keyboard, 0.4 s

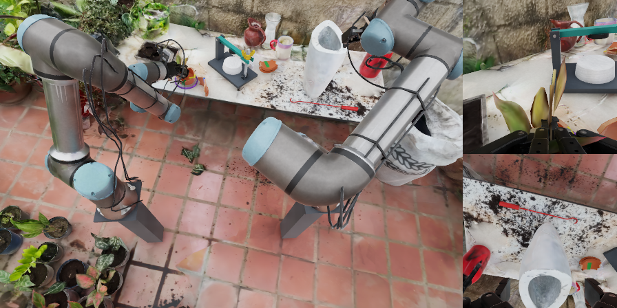R 435 556 746, 1 87 49, -100 4 -5, 88. L -207 849 952, 45 53 72, 78 15 -60, 5. Camera 947, 2 87 49, 100 -2 0

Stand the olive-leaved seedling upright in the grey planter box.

L> a15 r29 w16
